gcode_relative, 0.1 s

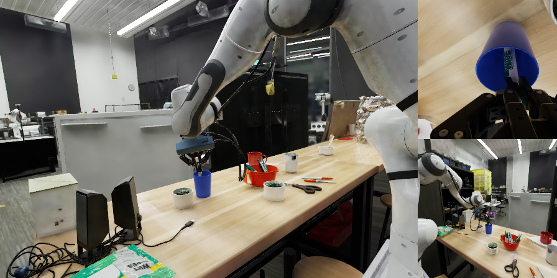R 656 33 118, 18 -31 -93, 61 78 -14, 13. Camera -23 545 351, 76 -64 -13, -65 -76 -5

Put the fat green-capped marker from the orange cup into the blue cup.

G91 G1 X0.0 Y0.0 Z0.0 A0.0 B0.0 C0.0 S2.7
